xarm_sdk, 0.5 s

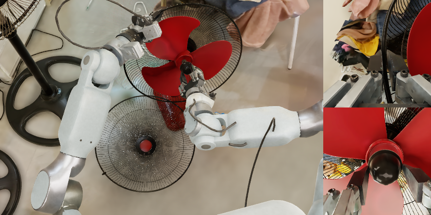R 630 -115 458, 93 -10 -36, -20 67 -71, 46. L 763 -56 621, 65 -73 -19, -55 -28 -79, 8. Camera 81 118 1433, 40 -10 -91, -25 -97 0
right.set_servo_cartesian([630.3, -115.3, 457.9, -116.5, 37.2, -113.1])
right.set_gripper_position(383)
left.set_servo_cartesian([762.6, -55.7, 621.3, -103.7, -35.8, -130.2])
left.set_gripper_position(63)

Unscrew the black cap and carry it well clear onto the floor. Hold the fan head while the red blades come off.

right.set_servo_cartesian([625.6, -115.0, 458.7, -116.4, 37.2, -112.9])
right.set_gripper_position(0)
left.set_servo_cartesian([762.8, -55.8, 621.3, -103.8, -35.8, -130.3])
left.set_gripper_position(0)
